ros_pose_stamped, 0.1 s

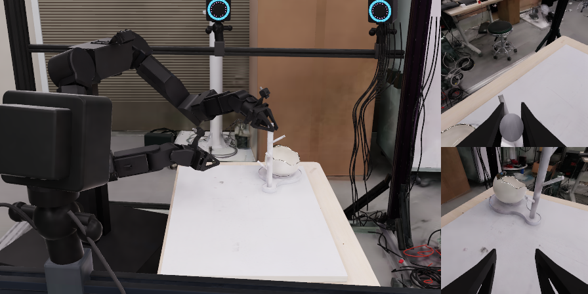R 475 -86 152, 61 72 -34, 76 -65 1, 45. L 660 15 262, 84 -28 -46, -33 -94 -4, 19. Camera 1081 -1664 819, -32 88 -34, 94 34 0
right_pose: {position: {x: 0.4746, y: -0.0865, z: 0.1523}, orientation: {x: -0.741, y: -0.346, z: -0.522, w: 0.240}}
right_gripper: {position: 0.0448}
left_pose: {position: {x: 0.6602, y: 0.0151, z: 0.2621}, orientation: {x: 0.840, y: -0.156, z: 0.516, w: 0.070}}
left_gripper: {position: 0.0191}

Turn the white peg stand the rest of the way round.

right_pose: {position: {x: 0.4746, y: -0.0865, z: 0.1523}, orientation: {x: -0.742, y: -0.347, z: -0.522, w: 0.240}}
right_gripper: {position: 0.0457}
left_pose: {position: {x: 0.6766, y: -0.0010, z: 0.2650}, orientation: {x: 0.847, y: -0.073, z: 0.526, w: 0.033}}
left_gripper: {position: 0.0003}
